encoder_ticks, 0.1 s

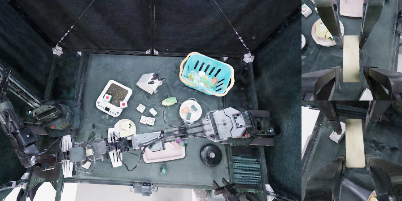R joints 13 35 -24 -1 27 0, -155 201 172, -18 76 -63, 97 24 1, 26. L joints -60 -22 41 34 65 -85, -166 248 181, 12 -52 -85, -98 -21 -1, 36. Camera -141 -20 935, 28 2 -96, 5 -100 0
2196,2449,1771,2039,2358,2048,26,1371,1793,2515,2432,2788,1080,36

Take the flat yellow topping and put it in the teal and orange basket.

2196,2449,1771,2039,2358,2048,0,1352,1782,2507,2428,2814,1075,52
